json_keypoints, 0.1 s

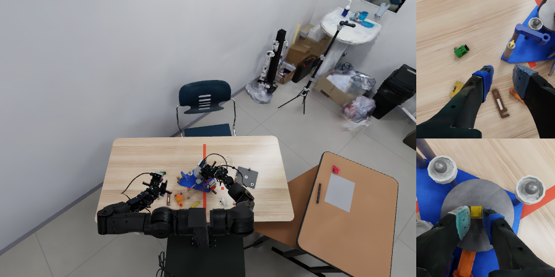R 375 23 84, 37 62 -69, 85 -52 -1, 12. L 270 219 206, 72 -27 -64, -35 -94 0, 21. Camera -172 -30 1359, 53 0 -85, -1 -100 -1
{"right": {"points": [330.8, -51.7, 166.9, 361.1, 31.2, 84.1, 388.4, 14.6, 83.7]}, "left": {"points": [183.9, 251.4, 282.8, 262.8, 199.4, 206.0, 277.4, 238.2, 205.9]}}

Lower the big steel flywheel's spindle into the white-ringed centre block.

{"right": {"points": [331.0, -51.4, 166.8, 366.3, 28.4, 83.8, 383.4, 18.0, 83.6]}, "left": {"points": [182.6, 252.6, 280.6, 260.9, 200.1, 203.4, 276.0, 240.0, 203.4]}}
